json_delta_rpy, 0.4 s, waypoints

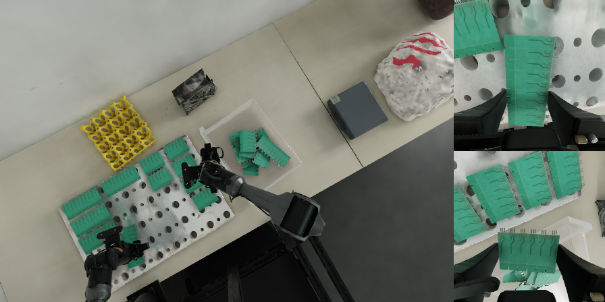R 310 -124 113, 21 -5 -98, 91 -35 21, 82. L 187 254 79, -5 -2 -100, -17 -98 3, 59. Camera 194 -121 1111, 13 -8 -99, -48 -88 0

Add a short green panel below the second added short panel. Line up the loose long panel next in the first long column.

{"right": {"position": {"x": -3.2, "y": 99.4, "z": -13.5}, "rotation": {"roll": 9.1, "pitch": 5.1, "yaw": -39.3}, "grip": 0.42}, "left": {"position": {"x": 11.8, "y": 28.5, "z": 2.3}, "rotation": {"roll": 0.0, "pitch": -2.4, "yaw": 40.7}, "grip": 0.49}}
